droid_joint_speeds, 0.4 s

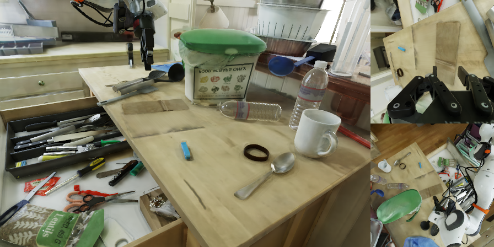R joints 15 52 -10 -48 -25 75 34, 677 -31 121, -32 -56 -76, 37 67 -65, 42. Camera 177 -631 312, 68 57 -47, 67 -74 6

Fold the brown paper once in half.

done
